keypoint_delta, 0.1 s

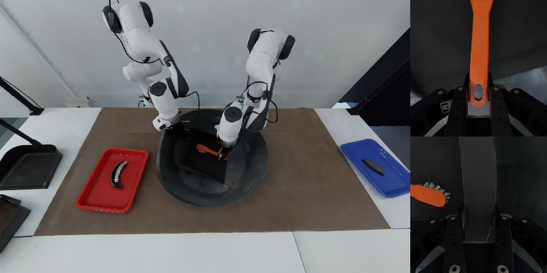R -112 706 485, 18 98 -4, -96 19 19, 40. L 119 753 399, 1 100 -1, 49 0 87, 24. Camera 803, 2 81 58, 100 -3 0

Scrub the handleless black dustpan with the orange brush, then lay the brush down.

R500504502461507508538492492 L491494509486500481512501522
